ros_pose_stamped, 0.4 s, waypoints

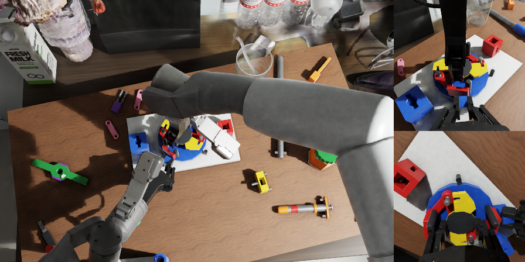R 477 -16 113, 1 1 -100, -69 73 0, 46. L 422 30 106, 65 -57 -50, -66 -75 0, 12. Camera 169 19 1042, 31 -7 -95, -23 -97 0
right_pose: {position: {x: 0.4770, y: -0.0161, z: 0.1130}, orientation: {x: -0.369, y: 0.929, z: 0.001, w: 0.005}}
right_gripper: {position: 0.0456}
left_pose: {position: {x: 0.4216, y: 0.0296, z: 0.1063}, orientation: {x: 0.810, y: -0.306, z: 0.469, w: 0.175}}
left_gripper: {position: 0.0119}

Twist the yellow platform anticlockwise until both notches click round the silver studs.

right_pose: {position: {x: 0.4767, y: -0.0161, z: 0.1130}, orientation: {x: -0.408, y: 0.913, z: 0.002, w: 0.005}}
right_gripper: {position: 0.0335}
left_pose: {position: {x: 0.4215, y: 0.0296, z: 0.1064}, orientation: {x: 0.810, y: -0.306, z: 0.469, w: 0.175}}
left_gripper: {position: 0.0000}
